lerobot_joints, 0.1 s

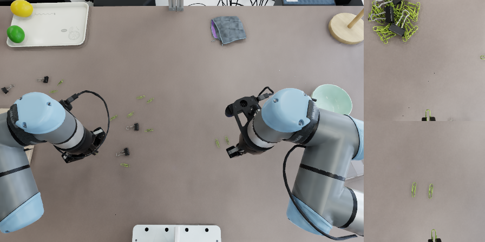R joints 26 -71 114 -92 108 49, 332 -196 102, 0 0 -100, 39 -92 0, 7. L joints -28 -105 -112 -96 -110 -111, 341 255 78, 0 0 -100, 65 -76 0, 7. Camera 181 -11 785, 34 -1 -94, -1 -100 1
{"right_j1.pos": 26.4, "right_j2.pos": -70.9, "right_j3.pos": 113.6, "right_j4.pos": -91.6, "right_j5.pos": 108.4, "right_j6.pos": 48.6, "right_grip.pos": 8, "left_j1.pos": -28.2, "left_j2.pos": -105.4, "left_j3.pos": -111.5, "left_j4.pos": -95.6, "left_j5.pos": -109.7, "left_j6.pos": -110.7, "left_grip.pos": 8}

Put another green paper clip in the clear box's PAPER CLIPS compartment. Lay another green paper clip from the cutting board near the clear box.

{"right_j1.pos": 28.5, "right_j2.pos": -88.2, "right_j3.pos": 121.9, "right_j4.pos": -83.0, "right_j5.pos": 109.7, "right_j6.pos": 50.4, "right_grip.pos": 8, "left_j1.pos": -25.2, "left_j2.pos": -121.0, "left_j3.pos": -103.5, "left_j4.pos": -88.6, "left_j5.pos": -107.5, "left_j6.pos": -103.9, "left_grip.pos": 7}
